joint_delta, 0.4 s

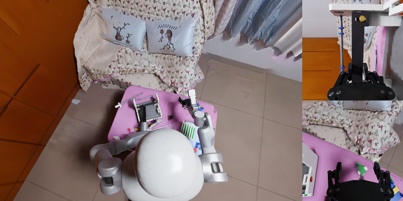R joints -6 20 -2 -126 26 62 -10, 466 -236 227, 82 9 -57, 12 -99 1, 69. L joints -26 25 90 -80 6 54 56, 463 74 100, 100 -6 -3, -3 -1 -100, 23. Camera 46 33 1262, 37 -1 -93, -7 -100 -2

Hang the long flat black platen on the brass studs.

L502494502523502480509477
